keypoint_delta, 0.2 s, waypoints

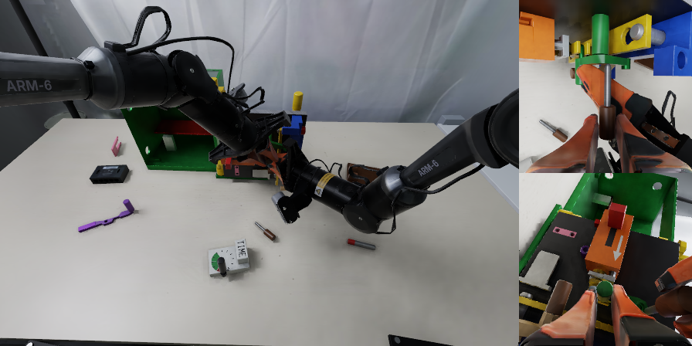R 28 347 392, -67 17 72, -27 -96 -2, 13. L 16 301 353, 55 80 24, 83 -56 -4, 13. Camera 481, 0 70 72, 100 0 0

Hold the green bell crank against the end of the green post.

R500500500496487500504513500 L501505501486510500508495498
